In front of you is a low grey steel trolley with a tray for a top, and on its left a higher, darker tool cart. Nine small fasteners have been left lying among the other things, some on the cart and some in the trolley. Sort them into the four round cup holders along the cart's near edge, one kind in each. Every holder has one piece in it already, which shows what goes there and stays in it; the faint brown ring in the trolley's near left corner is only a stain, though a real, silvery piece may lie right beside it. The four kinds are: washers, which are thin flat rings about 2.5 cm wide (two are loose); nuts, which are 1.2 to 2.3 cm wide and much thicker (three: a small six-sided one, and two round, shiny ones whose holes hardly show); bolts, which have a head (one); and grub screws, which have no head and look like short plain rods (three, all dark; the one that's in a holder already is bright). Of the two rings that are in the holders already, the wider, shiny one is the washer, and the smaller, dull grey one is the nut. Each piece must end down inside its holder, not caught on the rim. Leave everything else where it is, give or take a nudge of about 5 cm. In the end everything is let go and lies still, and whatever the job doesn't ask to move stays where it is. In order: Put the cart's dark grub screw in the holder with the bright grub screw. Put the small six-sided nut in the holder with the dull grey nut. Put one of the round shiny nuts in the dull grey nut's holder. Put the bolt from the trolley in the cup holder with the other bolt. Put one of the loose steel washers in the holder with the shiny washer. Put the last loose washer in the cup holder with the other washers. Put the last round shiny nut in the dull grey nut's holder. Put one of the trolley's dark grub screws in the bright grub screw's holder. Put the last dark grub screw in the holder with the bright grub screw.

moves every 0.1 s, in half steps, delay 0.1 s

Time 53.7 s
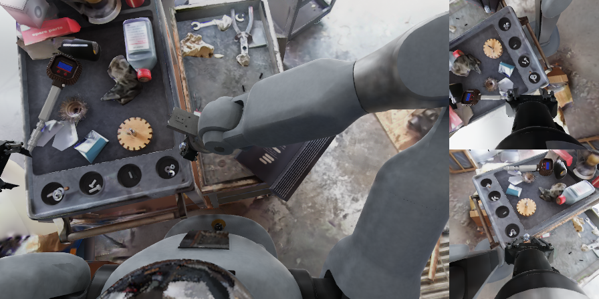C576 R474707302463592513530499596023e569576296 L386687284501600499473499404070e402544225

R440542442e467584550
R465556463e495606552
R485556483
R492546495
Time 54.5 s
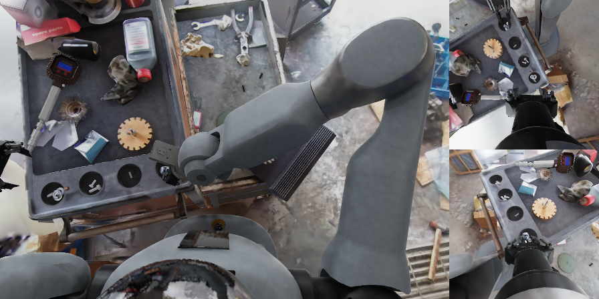C576 R463720291460591511527500596031e565599308 L386687284501600499473499404070e402544225

hold
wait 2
R501476503
R502452501
R518438528502506501500
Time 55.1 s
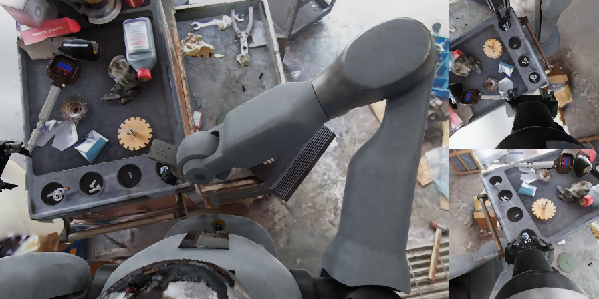C576 R463716292460591512528500596031e568597307 L386687284501600499473499404070e402544225

R536442552500510500500e562462474
R559456586498518499500e576464468
R572468606498524499500
R582480623499530497500
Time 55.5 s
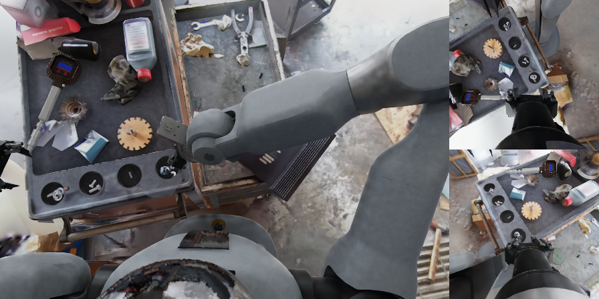C576 R473707305462592514537501593031e578590301 L386687284501600499473499404070e402544225

R582486620498532496500e541462467
R582492620496536495500e521456471
R584492624499536494500
R587500623499538494500
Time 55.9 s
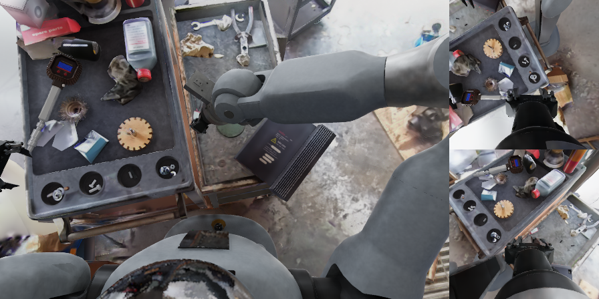C576 R487705325468593518555502583031e585585297 L386687284501600499473499404070e402544225

R585506619498540496500e499482490
R583520618496540495495e481484500
R582530620497538493495
R577552610497538493500
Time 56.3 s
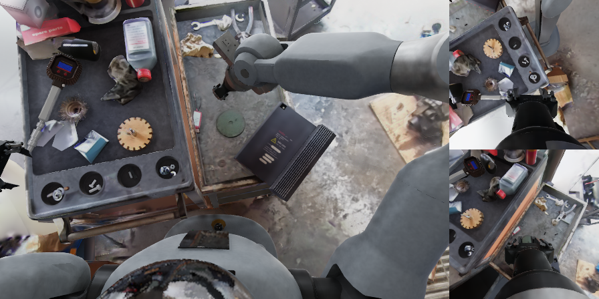C576 R505709351478595523578503563027e585585297 L386687284501600499473499404070e402544225

R573572600497538493500
R561596583496534495500e466558538
R553608573498532496500e465572539
R541624551496530495500
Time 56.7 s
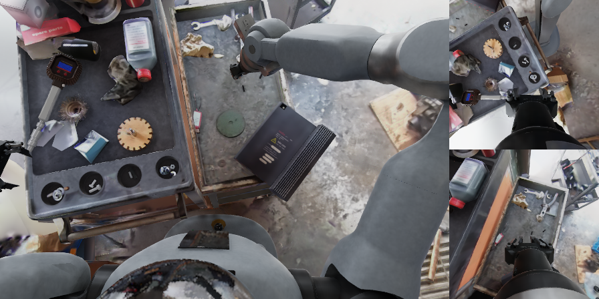C576 R516723366486596525590502544026e581594302 L386687284501600499473499404070e402544225

R531632537496528495500
R517624521498522496500
R511614512497518498500e487604516
R506582506498510499500e497582508
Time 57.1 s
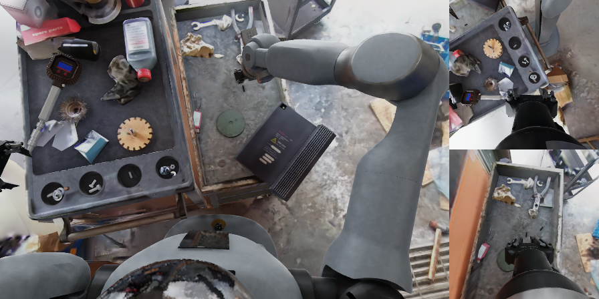C576 R521747373493597525596500528026e574611308 L386687284501600499473499404070e402544225

R501558503
R501524506
R501508503
hold
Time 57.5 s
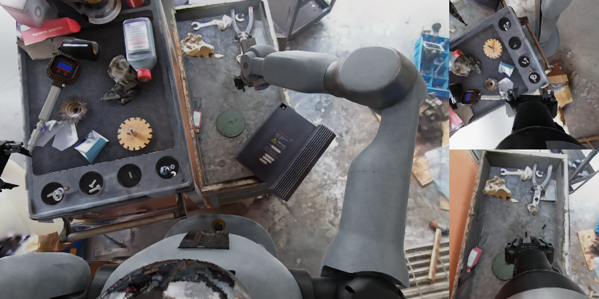C576 R521757373494597524597500525026e574621309 L386687284501600499473499404070e402544225

hold
R498512506
R497526512
R497534508
R499534504
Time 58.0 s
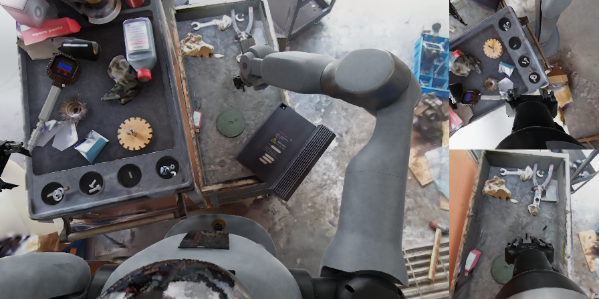C576 R520761375494597525597500525026e572624309 L386687284501600499473499404070e402544225

R501524503
R502514501
R502506501500500500475
R500504500500500500475
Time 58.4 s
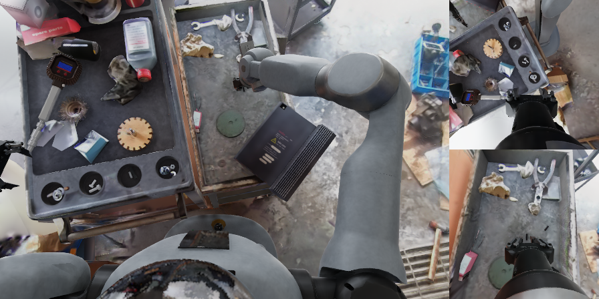C576 R521764375494597525597500525022e571627310 L386687284501600499473499404070e402544225

R501504498500500500484
R500500500
R500492500
R500484500
R500460500
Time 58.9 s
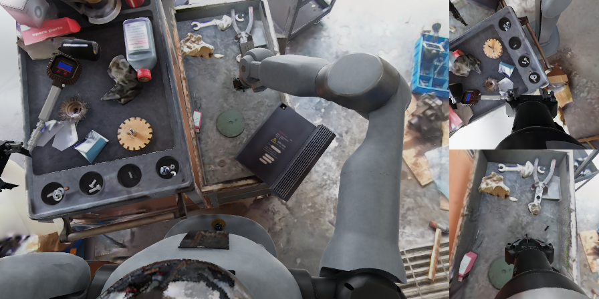C576 R520763375494597525597500525004e571626309 L386687284501600499473499404070e402544225

R501440498
R499456502
R497482501
R501500496
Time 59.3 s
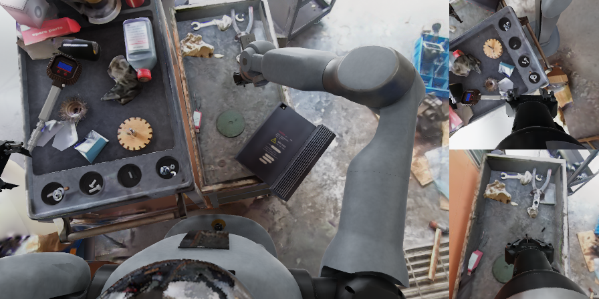C576 R521756376494597525597500525004e573621309 L386687284501600499473499404070e402544225

R501500496
hold
hold
hold
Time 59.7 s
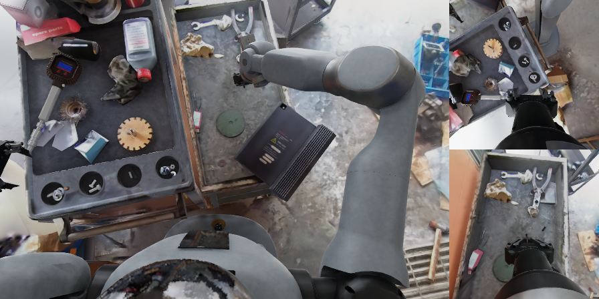C576 R521756375494597525597500525004e573620309 L386687284501600499473499404070e402544225

hold
R500474500500498500498
R498452499502494501498
R492412497505488503498
R486388489504482505498
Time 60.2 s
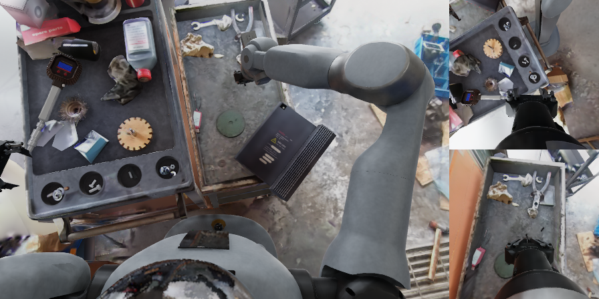C576 R521747374492596525596500528004e576613307 L386687284501600499473499404070e402544225

R472372477505476508498
R464374467506472509498
R450386448508468510498
R440396437508468510498
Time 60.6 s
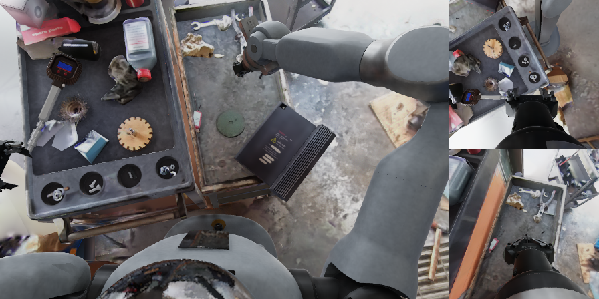C576 R516726370484595527590503543004e583599303 L386687284501600499473499404070e402544225

R428416420508466510498
R421428413508462510498
R413450403507460512498e495450478
R410460403508462513498e487456484
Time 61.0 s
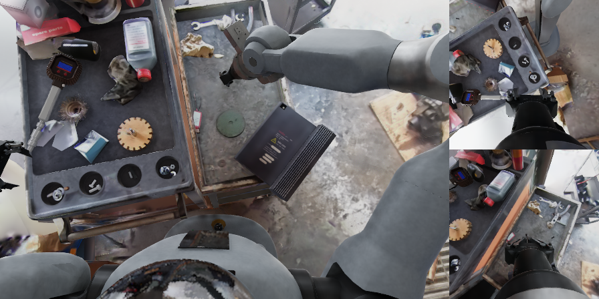C576 R501709354470592526576506564004e588588297 L386687284501600499473499404070e402544225

R415480397509460508498
R411488392508460510498
R406494391507460512498
R407498394507460512497
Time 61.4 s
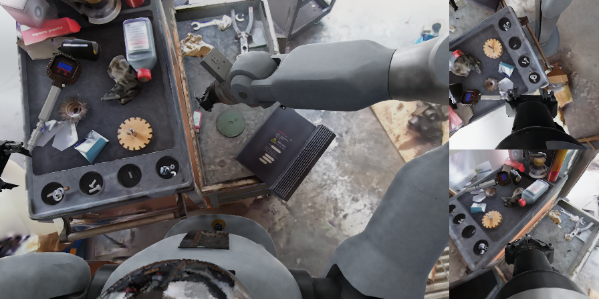C576 R484705335457587523556506583004e585584296 L386687284501600499473499404070e402544225

R408504392508460510497
R406506391508462510497e474540529
R407506390505464510497e474552533
R407508390503466509497
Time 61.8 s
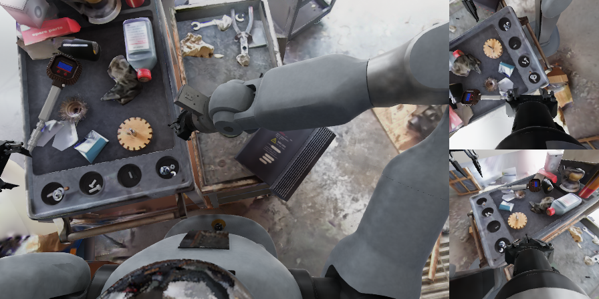C576 R466705315446583515531503595004e579587300 L386687284501600499473499404070e402544225

R407510394506468509497
R405512393506470509497e445564536
R415520399503474507497e453586536
R419524404500480507497
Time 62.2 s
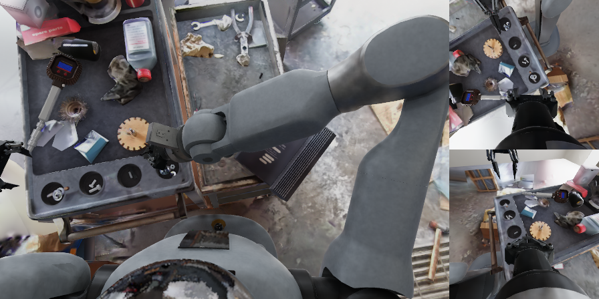C576 R446707293438579505508500600004e568599307 L386687284501600499473499404070e402544225

R445540438501486506497
R466556464501492503497e479590517
R489558491e504592512
R493548493
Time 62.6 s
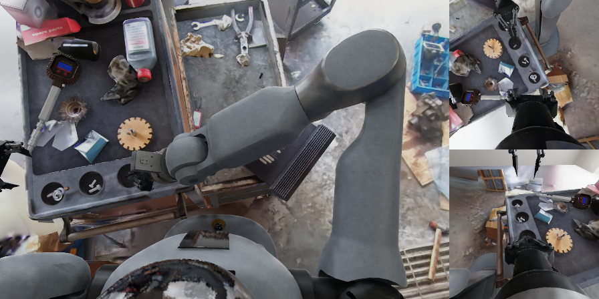C576 R439717284437577502501499600004e561612310 L386687284501600499473499404070e402544225

R496524502499500502514
R499512502500500500510
R497502501500500500507e507516500
Re507514500
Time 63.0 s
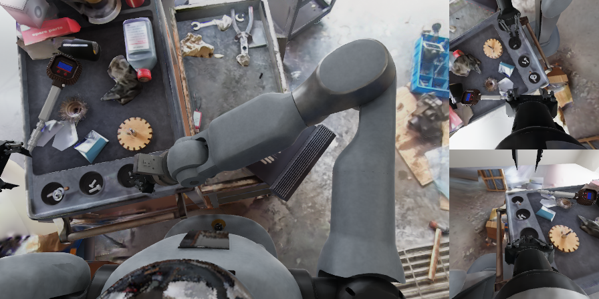C576 R439720284437577501501499600013e562618311 L386687284501600499473499404070e402544225

hold
hold
hold
hold
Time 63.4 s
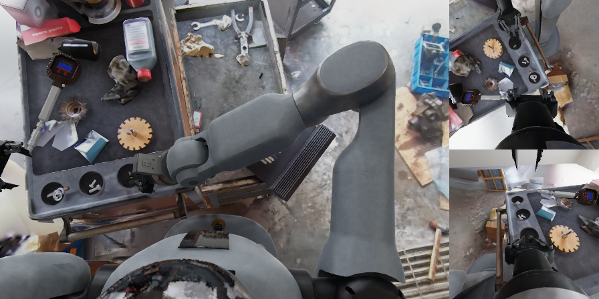C576 R438720284436577501502499600013e563619311 L386687284501600499473499404070e402544225

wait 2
R500476500
R500450500
R521436523499506502500
R544440543497512501500
R574458574497524498500
